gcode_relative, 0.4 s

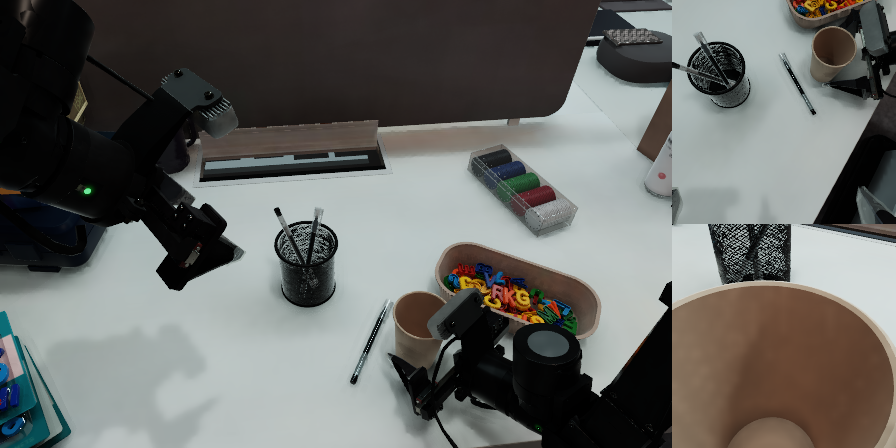R 332 -107 40, 77 57 -30, 60 -80 0, 87. L 306 120 303, 32 -54 -78, -85 -53 2, 87. Camera -23 48 607, 72 -10 -69, -13 -99 0

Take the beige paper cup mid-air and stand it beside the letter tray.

T1 G91 G1 X-17.2 Y-14.1 Z7.2 A0.0 B0.1 C-0.3 S87.5
T2 G91 G1 X0.0 Y0.0 Z0.0 A0.0 B0.0 C0.0 S87.5
